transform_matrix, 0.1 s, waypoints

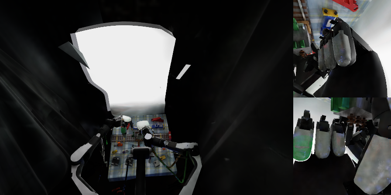R 499 39 85, 0 77 -64, -100 0 1, 43, tips 53 112 66, 60 45 72, 27 85 -6, 44 78 -15, 57 75 -29. L 519 120 90, -45 -56 -70, 89 -33 -31, 95, tips 31 -134 74, 36 -13 84, 19 -77 4, 34 -75 -9, 48 -74 -22. Camera -47 -45 1183, 64 0 -77, -3 -100 -3
right matrix: -0.005 -1.000 -0.001 0.499 -0.643 0.002 0.766 0.039 -0.766 0.005 -0.643 0.085; gripper: 0.043; thumb: 0.053 0.112 0.066; index: 0.060 0.045 0.072; middle: 0.027 0.085 -0.006; ring: 0.044 0.078 -0.015; little: 0.057 0.075 -0.029
left matrix: 0.061 0.891 -0.451 0.519 0.762 -0.333 -0.555 0.120 -0.645 -0.310 -0.699 0.090; gripper: 0.095; thumb: 0.031 -0.134 0.074; index: 0.036 -0.013 0.084; middle: 0.019 -0.077 0.004; ring: 0.034 -0.075 -0.009; little: 0.048 -0.074 -0.022

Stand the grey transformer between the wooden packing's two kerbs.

right matrix: -0.010 -1.000 -0.002 0.501 -0.642 0.005 0.767 0.037 -0.766 0.009 -0.642 0.085; gripper: 0.029
left matrix: 0.063 0.890 -0.451 0.519 0.761 -0.335 -0.555 0.120 -0.645 -0.308 -0.699 0.089
